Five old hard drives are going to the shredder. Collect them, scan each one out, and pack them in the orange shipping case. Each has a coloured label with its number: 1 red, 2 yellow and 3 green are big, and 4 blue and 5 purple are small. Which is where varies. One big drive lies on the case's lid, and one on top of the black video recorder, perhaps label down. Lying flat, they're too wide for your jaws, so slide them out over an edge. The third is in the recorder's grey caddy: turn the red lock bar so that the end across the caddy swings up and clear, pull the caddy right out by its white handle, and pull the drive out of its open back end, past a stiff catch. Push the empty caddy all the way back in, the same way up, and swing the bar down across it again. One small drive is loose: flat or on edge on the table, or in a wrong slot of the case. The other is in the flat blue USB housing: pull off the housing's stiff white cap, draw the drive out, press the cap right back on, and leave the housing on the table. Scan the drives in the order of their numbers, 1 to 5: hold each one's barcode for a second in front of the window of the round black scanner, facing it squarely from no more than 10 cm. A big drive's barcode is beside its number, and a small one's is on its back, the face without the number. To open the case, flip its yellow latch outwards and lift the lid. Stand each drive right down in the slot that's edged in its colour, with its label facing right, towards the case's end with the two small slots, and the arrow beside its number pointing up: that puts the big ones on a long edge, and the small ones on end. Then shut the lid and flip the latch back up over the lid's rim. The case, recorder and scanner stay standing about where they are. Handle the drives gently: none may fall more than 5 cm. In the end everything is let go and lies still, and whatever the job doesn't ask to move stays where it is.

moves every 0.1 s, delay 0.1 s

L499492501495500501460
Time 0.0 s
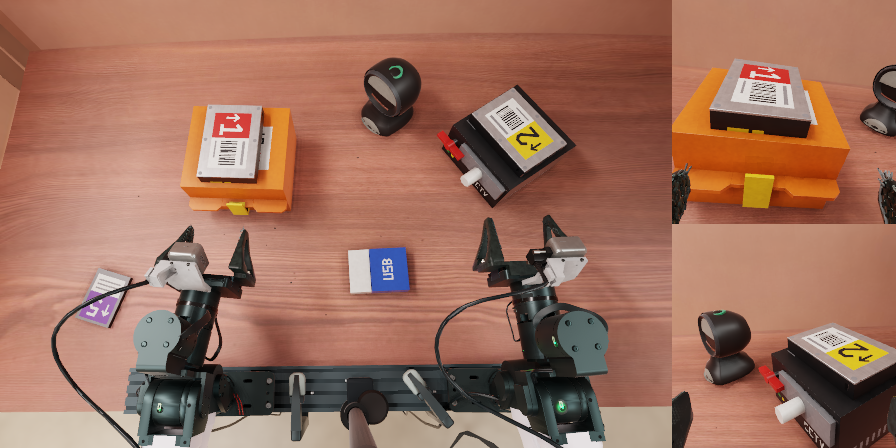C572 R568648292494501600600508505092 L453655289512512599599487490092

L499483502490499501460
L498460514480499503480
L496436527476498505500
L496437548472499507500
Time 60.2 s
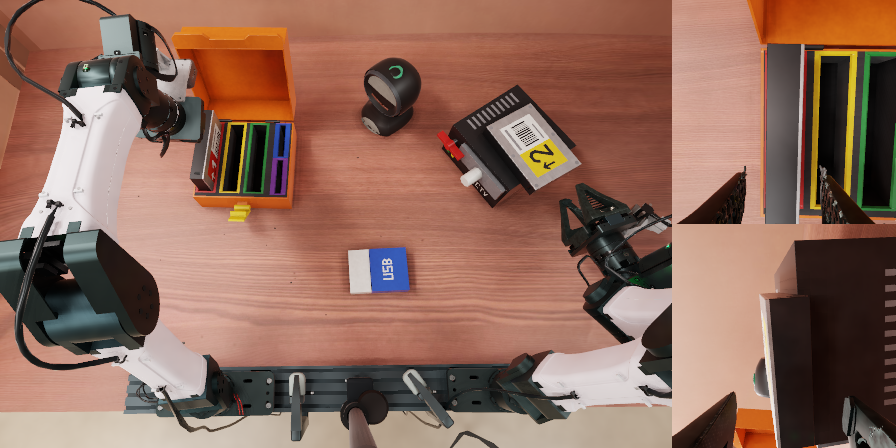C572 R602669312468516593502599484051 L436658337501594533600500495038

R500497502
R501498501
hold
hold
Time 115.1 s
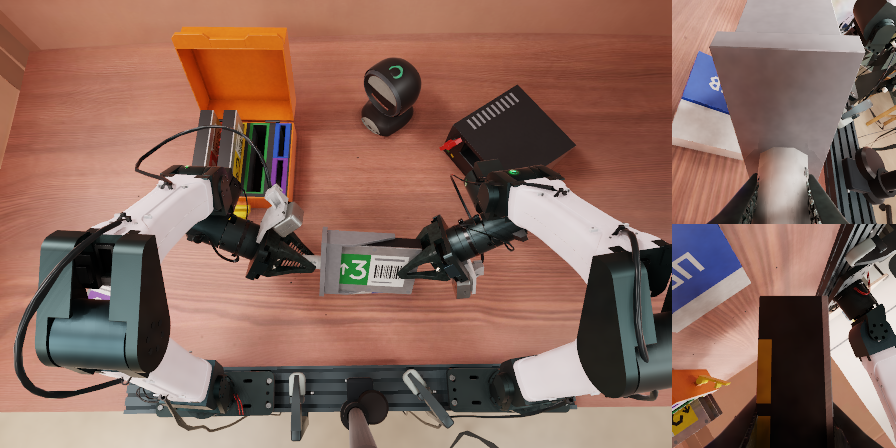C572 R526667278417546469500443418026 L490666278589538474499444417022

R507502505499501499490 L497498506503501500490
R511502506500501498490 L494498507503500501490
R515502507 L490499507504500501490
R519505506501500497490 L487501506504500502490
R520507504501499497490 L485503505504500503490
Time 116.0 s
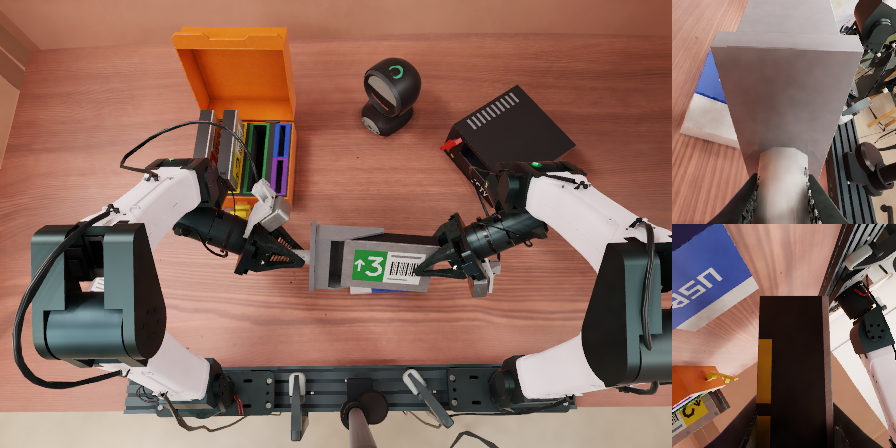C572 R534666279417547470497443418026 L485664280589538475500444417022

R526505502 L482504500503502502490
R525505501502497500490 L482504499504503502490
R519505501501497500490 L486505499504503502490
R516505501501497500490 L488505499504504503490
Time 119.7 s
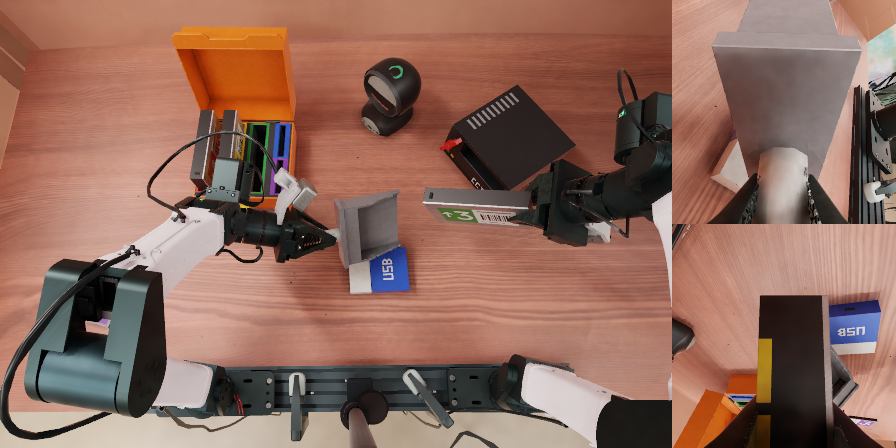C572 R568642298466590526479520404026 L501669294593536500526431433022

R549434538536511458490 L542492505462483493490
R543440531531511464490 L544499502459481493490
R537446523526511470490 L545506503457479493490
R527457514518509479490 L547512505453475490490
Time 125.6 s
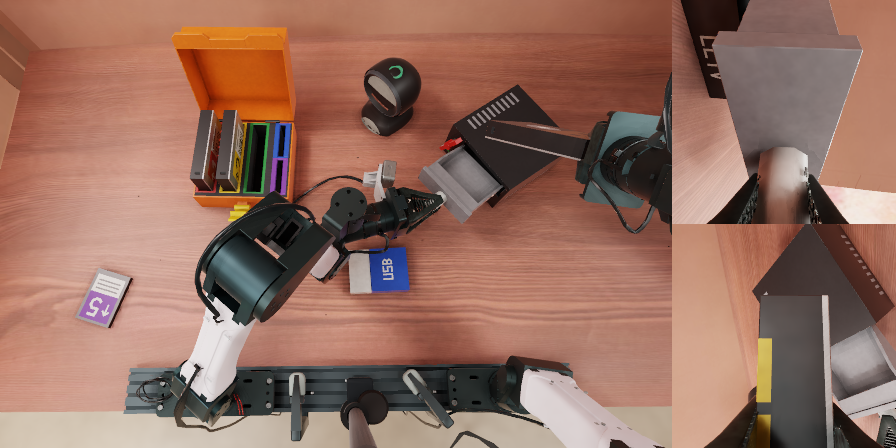C572 R583623309510578562488562423026 L546674310595506529506400503022

L500503498499500501490
L501505496
L502507494498501502490
L502507494
L502510493497501502490
L501512491497501503490
L501515490496501503490
L501517488495501504490
L501519488495501504490
L501518491495502504490
L501516495496502503490
L500515499497502503490
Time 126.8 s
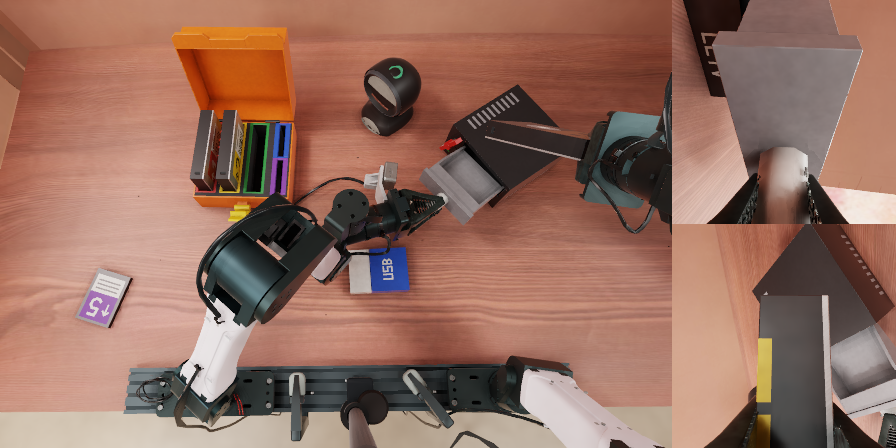C572 R583623309510578562488562423026 L546675310595507529506400504022

L500513501498502502490
L500513503498504502490
L501515504498506502490
L499515504498507502490
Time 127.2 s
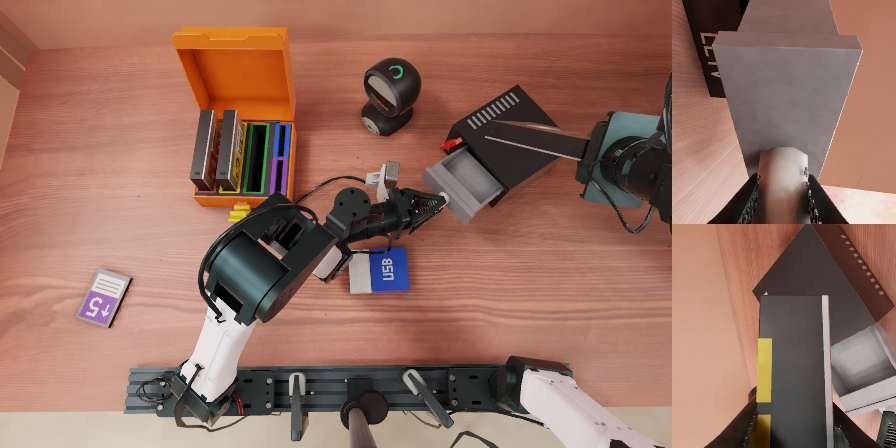C572 R583623309510578562488562423026 L547675311596507528506400504022

L499515504499506501490
L500515504499505501490
L501515503499504501490
L501514503499504500490
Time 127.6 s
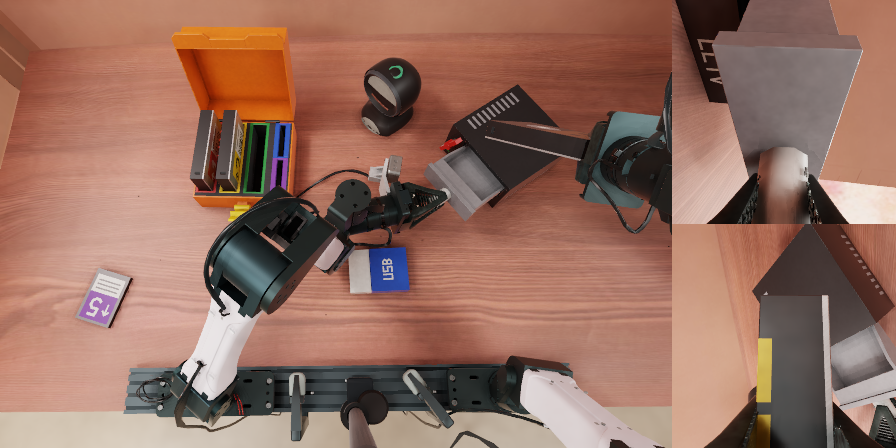C572 R583623309510578562488562423026 L548676313597506524505400503022

L502514504500503500490
L501515503499503500490
L502514504
L502514504499503500490
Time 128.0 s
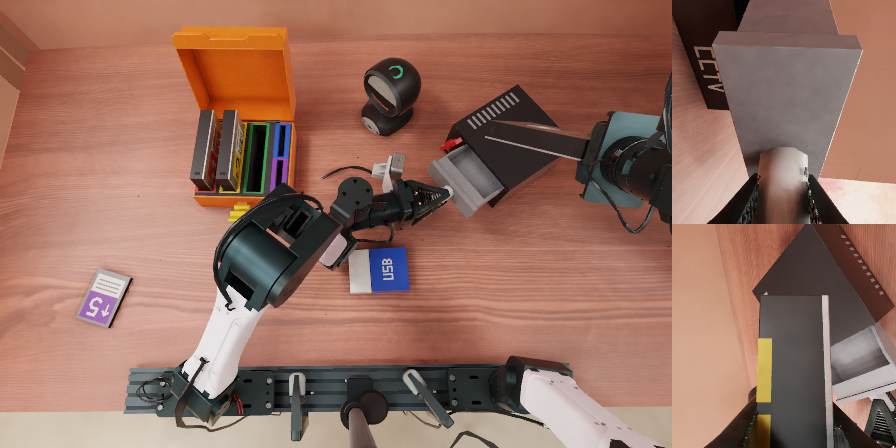C572 R583623309510578562488562423026 L550677314597504523503400501022

L502514504
L501513503
L500512503499502500490
L499511502
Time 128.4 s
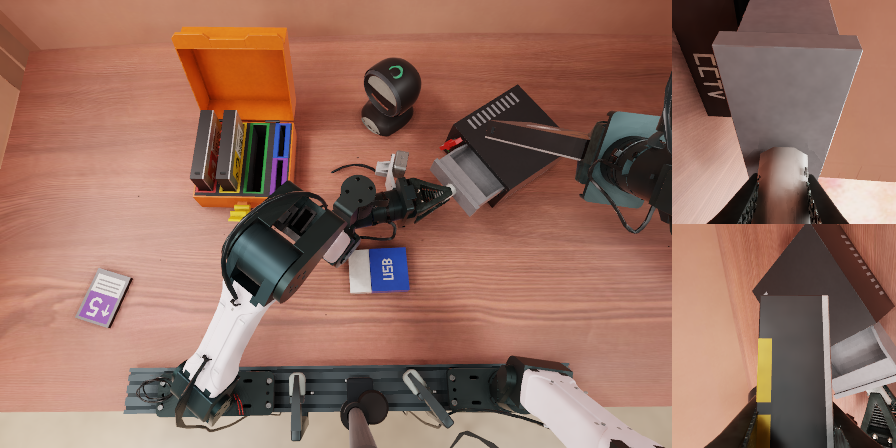C572 R583623309510578562488562423026 L551678316597502522502400500022

L498511501
L497510500
L497510500
L497510500
L497510500
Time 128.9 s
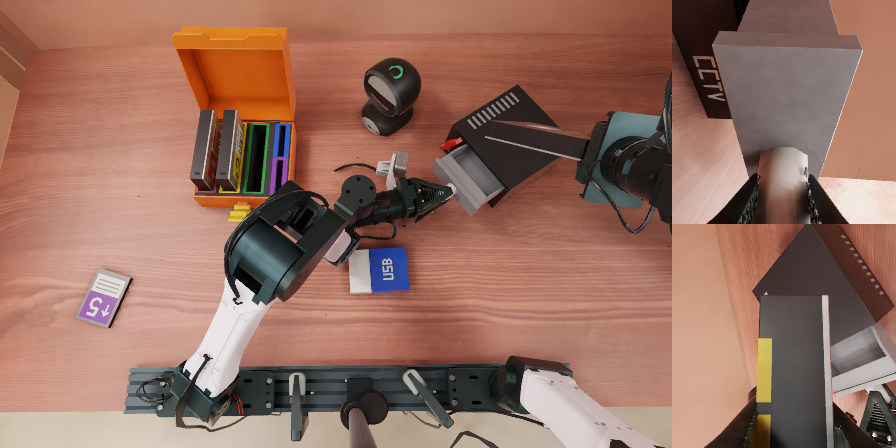C572 R583623309510578562488562423026 L551678316598502522502400500022

L497509500
L498507500
L499504500
L500502500
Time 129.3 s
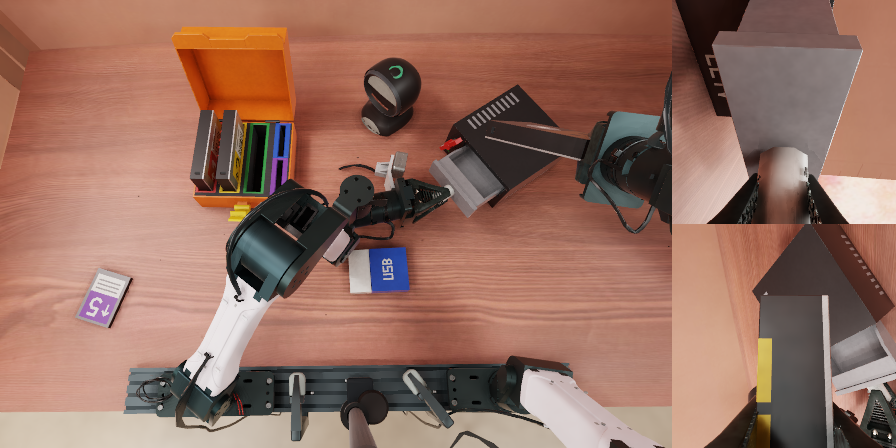C572 R583623309510578562488562423026 L551680316598503521502400501022

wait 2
L506502500
L511503500499501500490
L519503505
L524503510
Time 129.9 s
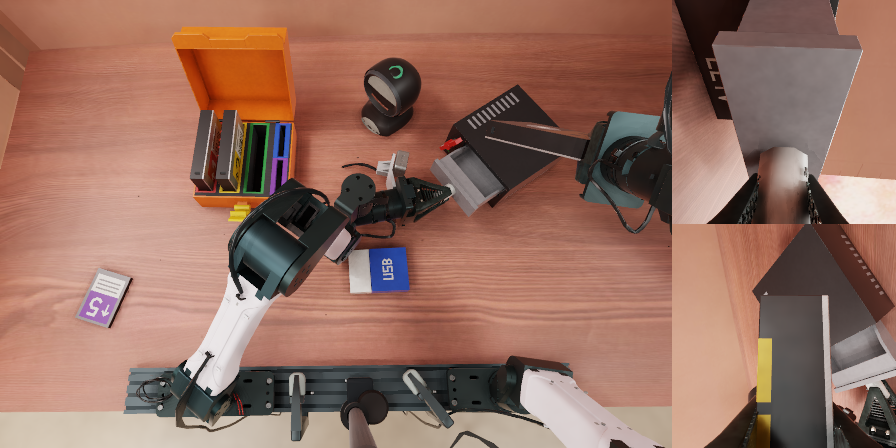C572 R583623309510578562488562423026 L552681317598502520502400501022

L528502513
L527503512500499499490
L522503508
L519503506
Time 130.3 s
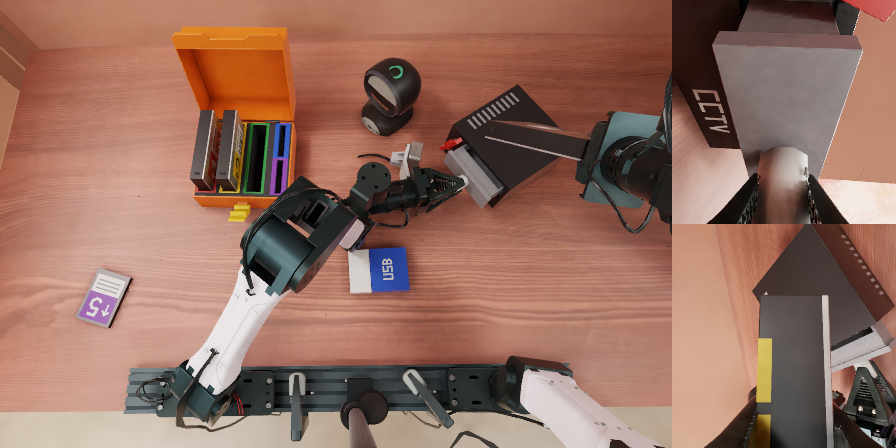C572 R583623309510578562488562423026 L560681322598501518501400500022

L517502505
L516503504500498500490
L514503503
L513503503
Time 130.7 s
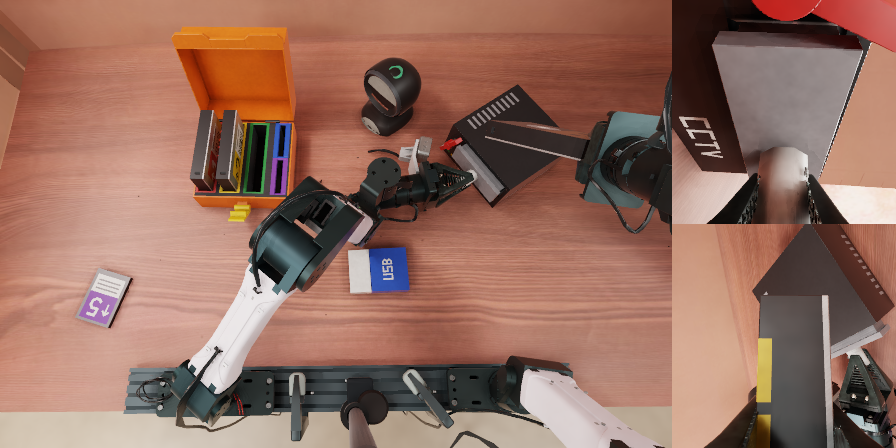C572 R583623310510578562488562423026 L563681325598500519500400500022

L512503502
L509502503500498500490
L506502505
L504501505500498499490
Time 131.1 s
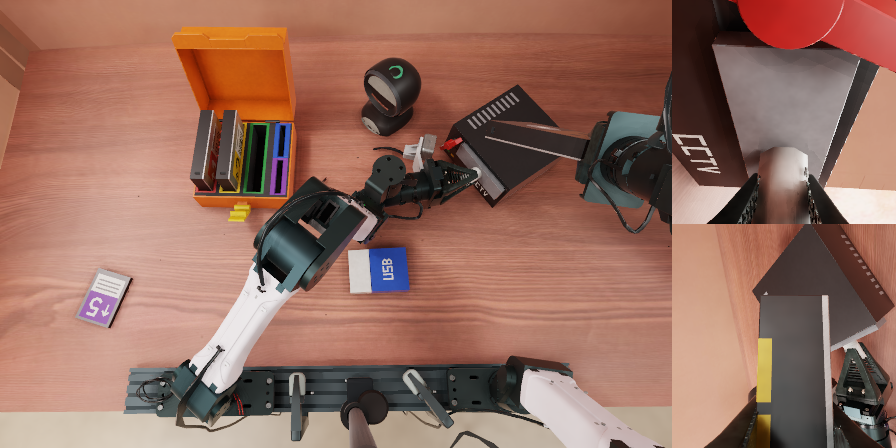C572 R583623310510578562488562423026 L565682326598500519500400500022

L504501504
L505501502
L505501502
L505501502
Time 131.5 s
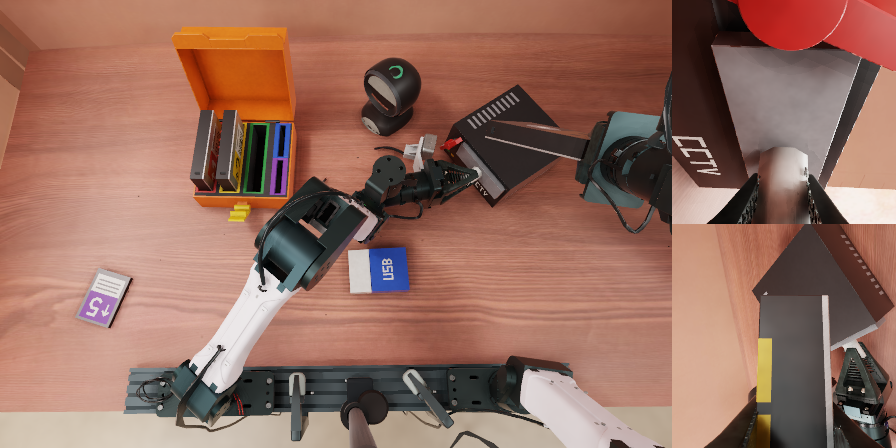C572 R583623310510578562488562423026 L565682326598499518500400499022

L505501502
L505500502
L505501502
L505501502
L505501502500498500529
L505500502500498500529
L504501501499498500522
L503506499498498501500
L501506499498498501500
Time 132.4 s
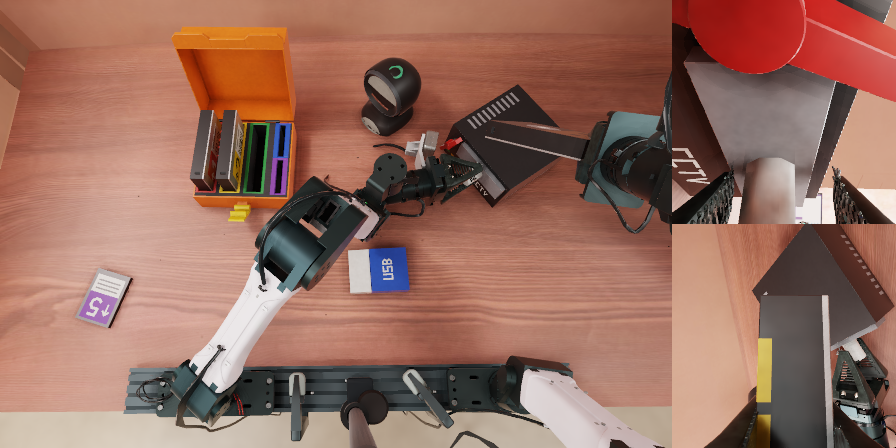C572 R583623310510578562488562423026 L566680327598498520498400498049

L501506499
L492505494
L482504490
L470504482501500503489
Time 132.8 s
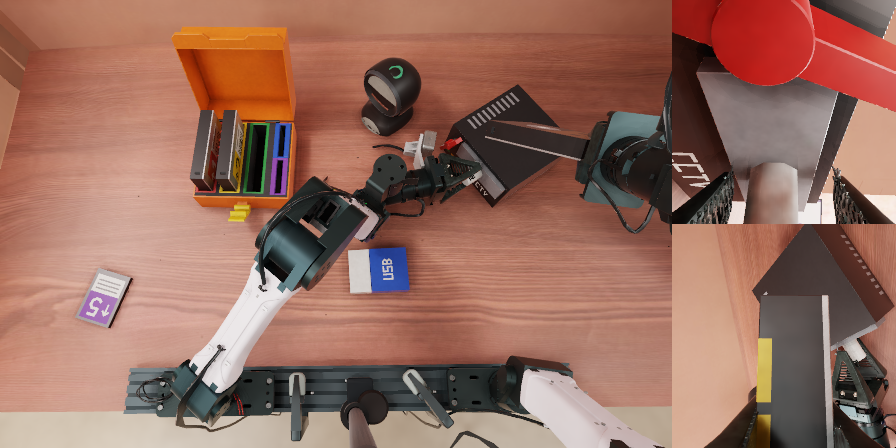C572 R583623310510578562488562423026 L564683327598499521499400499049

L465496477504500503489
L466488486515499507494
L470491494523498511500
L479484504537498514500
